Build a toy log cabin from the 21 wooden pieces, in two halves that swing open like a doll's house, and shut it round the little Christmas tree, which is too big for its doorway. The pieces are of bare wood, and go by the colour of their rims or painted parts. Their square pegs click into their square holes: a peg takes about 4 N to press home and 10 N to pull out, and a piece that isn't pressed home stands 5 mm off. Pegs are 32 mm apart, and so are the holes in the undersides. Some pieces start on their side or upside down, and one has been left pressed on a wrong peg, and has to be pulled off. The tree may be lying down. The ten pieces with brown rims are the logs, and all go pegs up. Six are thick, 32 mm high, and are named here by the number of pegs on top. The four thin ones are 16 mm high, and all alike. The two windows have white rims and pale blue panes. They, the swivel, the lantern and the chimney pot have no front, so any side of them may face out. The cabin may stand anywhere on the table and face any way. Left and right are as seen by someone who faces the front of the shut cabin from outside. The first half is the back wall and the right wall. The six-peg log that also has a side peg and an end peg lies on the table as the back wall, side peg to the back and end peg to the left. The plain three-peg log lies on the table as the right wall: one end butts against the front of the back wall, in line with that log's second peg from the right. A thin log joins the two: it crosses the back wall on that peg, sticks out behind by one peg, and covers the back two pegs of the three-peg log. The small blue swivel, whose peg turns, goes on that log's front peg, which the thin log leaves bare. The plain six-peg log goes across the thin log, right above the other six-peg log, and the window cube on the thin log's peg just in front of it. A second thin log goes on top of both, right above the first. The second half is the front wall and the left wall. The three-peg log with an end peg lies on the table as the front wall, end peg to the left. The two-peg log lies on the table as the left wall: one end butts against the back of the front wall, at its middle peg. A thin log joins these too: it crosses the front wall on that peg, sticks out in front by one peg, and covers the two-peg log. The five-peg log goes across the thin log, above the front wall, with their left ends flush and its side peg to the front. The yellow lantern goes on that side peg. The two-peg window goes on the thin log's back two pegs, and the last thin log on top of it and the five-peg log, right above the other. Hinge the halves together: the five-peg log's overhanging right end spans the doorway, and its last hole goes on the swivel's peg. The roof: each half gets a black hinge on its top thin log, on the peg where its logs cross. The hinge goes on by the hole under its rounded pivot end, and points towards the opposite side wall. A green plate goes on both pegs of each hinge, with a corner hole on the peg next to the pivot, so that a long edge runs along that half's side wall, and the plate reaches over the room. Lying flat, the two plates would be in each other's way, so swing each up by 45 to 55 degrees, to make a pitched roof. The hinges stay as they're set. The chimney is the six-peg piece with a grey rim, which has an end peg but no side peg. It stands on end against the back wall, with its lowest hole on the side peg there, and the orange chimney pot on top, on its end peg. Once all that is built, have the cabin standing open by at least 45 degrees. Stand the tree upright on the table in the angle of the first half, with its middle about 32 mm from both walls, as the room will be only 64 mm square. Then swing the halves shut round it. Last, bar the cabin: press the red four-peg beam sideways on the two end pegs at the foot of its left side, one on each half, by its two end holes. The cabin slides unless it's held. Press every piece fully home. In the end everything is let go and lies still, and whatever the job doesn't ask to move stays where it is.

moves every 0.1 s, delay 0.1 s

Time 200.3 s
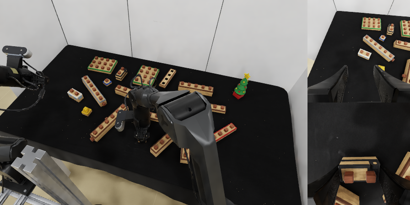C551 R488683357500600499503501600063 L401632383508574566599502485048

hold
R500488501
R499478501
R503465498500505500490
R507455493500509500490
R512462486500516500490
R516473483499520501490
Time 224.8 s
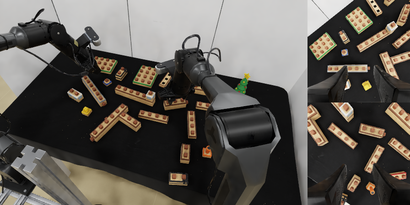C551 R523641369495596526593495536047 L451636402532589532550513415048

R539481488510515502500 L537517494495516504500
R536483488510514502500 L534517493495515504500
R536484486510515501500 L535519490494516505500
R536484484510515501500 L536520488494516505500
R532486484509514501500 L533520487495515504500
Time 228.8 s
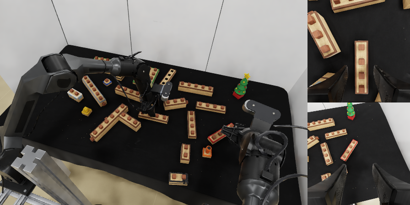C551 R566631328530574560588502453047 L502674380526596494471502404048

hold
L504507499
L507513498
L509515498
L509511500
L508507502
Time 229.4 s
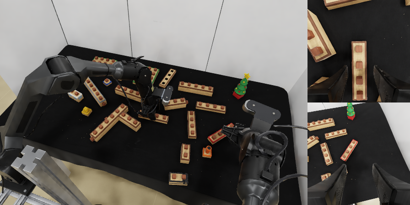C551 R566631328530574560588502453047 L503680378524597493470500405048

L508505503
L507505503
L507505502
L506504502
L506504503
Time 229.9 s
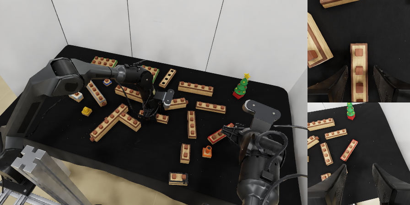C551 R566631328530574560588502453047 L504683378525597493470500404048

L506504503
L505501503
L505499503
L505497503501500498460
L505497503501500498460
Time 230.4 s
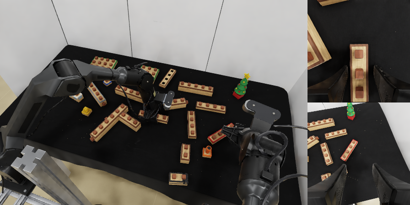C551 R566631328530574560588502453047 L505685378525597493471500404032

L504497503501500498467
L504497503501500498470
L503497503501500498470
L503498502501499499470
L501498502
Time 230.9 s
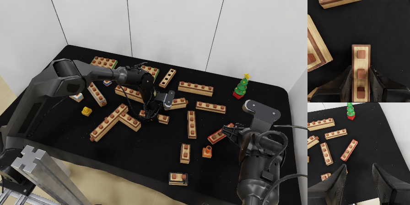C551 R566631328530574560588502453047 L506684378526596493471502404031

hold
hold
hold
L500490500
L500479500
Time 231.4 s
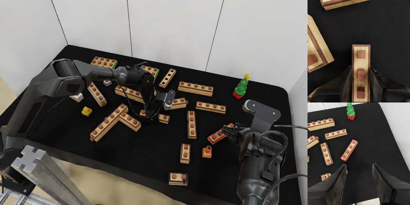C551 R566631328530574560588502453047 L506684379527596494471502404031

L492465501500503501490
L483453502500505501490
L470459503501508501490
L460471505501510502490
L453484505500511503490
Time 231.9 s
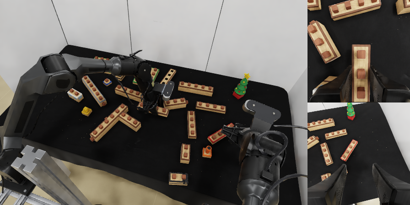C551 R566631328530574560588502453047 L499669380527596494464504407031

L450491502499512503490
L450491498499512502490
L451491496499512501490
L454494493499511501490
L458497492498510500490
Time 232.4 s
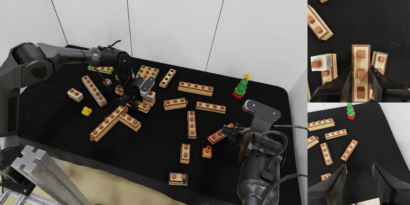C551 R566631328530574560588502453047 L482666380524597490451503413031

L464499491498509500490
L470500493499508499490
L479499495500505499490
L488504497
L493508498
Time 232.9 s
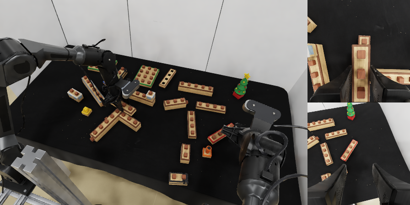C551 R566631328530574560588502453047 L471666378523596487442502419031

L494510498
L494511498
L495511498
L495512498
L494513498
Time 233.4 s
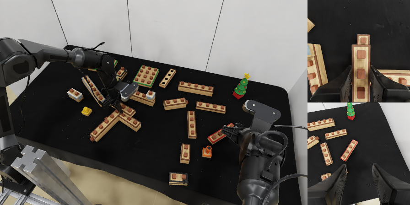C551 R566631328530574560588502453047 L471669377524596488442504419031

L494513498498500501490
L494510497
L495507497
L495505497
L495504498
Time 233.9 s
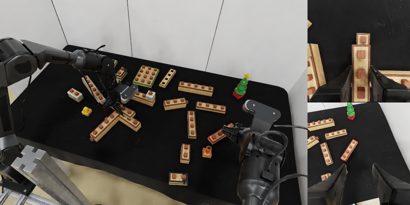C551 R566631328530574560588502453047 L471670377524596487442504419031

L495505498
L495505498
L496504498
L497502498
L498501499
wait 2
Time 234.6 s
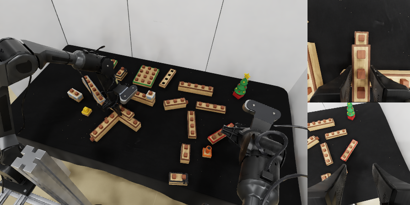C551 R566631328530574560588502453047 L470672377524596486442503419031

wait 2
L500502500500500502490
L501504500501500503490
L500505500
L500504501
L502502501
L502502500
L502502500
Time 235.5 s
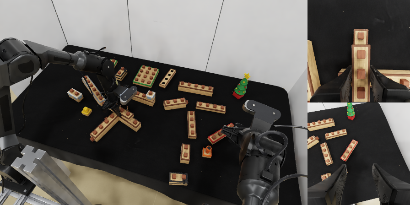C551 R566631328530574560588502453047 L469673377522597486443501418031

L502502500
L502501500
L501501500
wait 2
L501501500
hold
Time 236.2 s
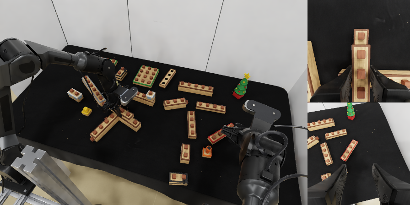C551 R566631328530574560588502453047 L469674377521597487442501418031

L500501500
L500501500
L500502500
L500502500
L500502499
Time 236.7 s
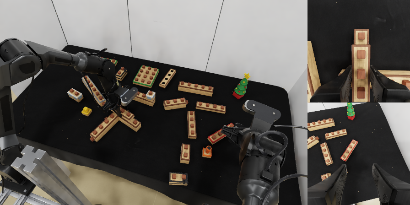C551 R566631328530574560588502453047 L470674377521597487442502419031

L500503499
L500503499
L499502500
L499502500
L500502499
L499502500
L500502500
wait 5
L499495499
L498489499499499501490
L499492499
L499494500
L500495500
L500497500
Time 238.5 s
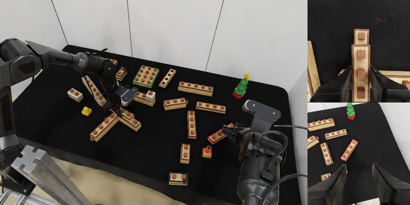C551 R566631328530574560588502453047 L470674377521597487443501418031

L500497500
L500497500
L500497500
L500498500
L500498500
L500499500
hold
L500500500
L500501500
hold
L500502500
L500502500
L500502500
L500502500
L500502500
L500502500
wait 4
L499498499
L498494499
L499493499
L499493499
L499495500
L500498500
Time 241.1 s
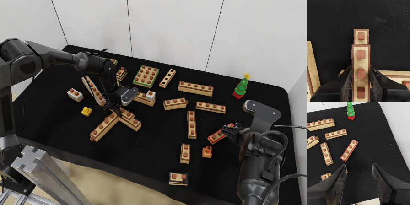C551 R566631328530574560588502453047 L470674377521597487443501418031

hold
L500498500
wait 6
L500499500
L500500500
L500501500
hold
hold
hold
hold
hold
L500502500
L500503500
L500503500
L500504500
L500503500
hold
hold
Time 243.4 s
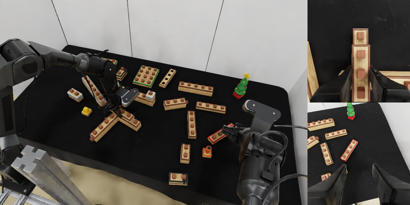C551 R566631328530574560588502453047 L470675377520597486442501419031

hold
L499500499500501499490
L498500498500503499490
L498500498
L498500498
L498500498
L498500498
L494507496499501502490
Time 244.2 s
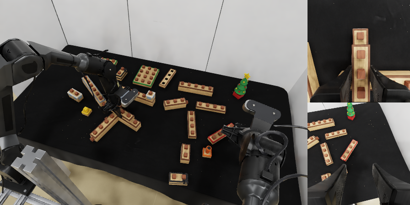C551 R566631328530574560588502453047 L470675377521597487441502420031

L491515495498501504490
L484526490496502508490
L476536485493503511490
L477535486494503511490
L474540483493503512490
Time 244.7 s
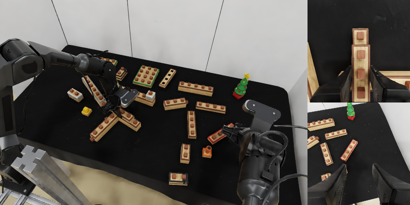C551 R566631328530574560588502453047 L469677377521597487440502420031

L470545480491503513490
L471543481492503513490
L471539481492504512490
L472539480492504512490
L472539481492504512490
L482524487495503508490
L492508494498501504490
L497500497499500501490
L502494501500499499490
L501496501
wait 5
L499499499499500500518
L499499499500500500518
L500499499500500500515
L502498501
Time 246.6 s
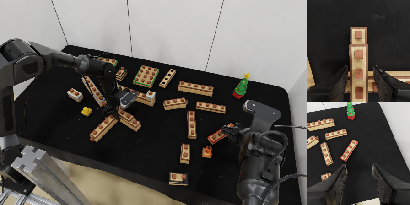C551 R566631328530574560588502453047 L469677376520597486440500420047

L503497503
L502497503
L502497502
L501488504
L500479506
L496465512
L491457518501501501500
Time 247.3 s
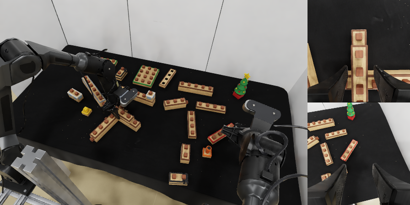C551 R566631328530574560588502453047 L469669378521597486440502420048

L488467529503502502500
L487480537504503503500
L488491541505504504500
L487501542505505505500
L486509542505505505500
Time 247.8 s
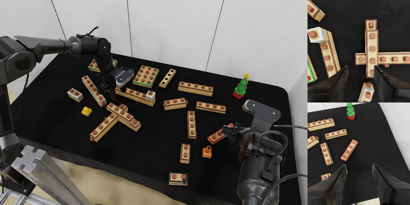C551 R566631328530574560588502453047 L465660392520598491438505422048

L486512541504505505500
L484513541504504505500
L482513541504504506500
L482514540504504506500
L480514539504504506500
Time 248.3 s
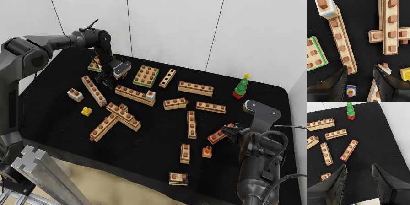C551 R566631328530574560588502453047 L460664409514599496434507425048

L478515538504504506500
L477515537503504506500
L475515535503504506500
L476515531502504506500
L478514526502503506500
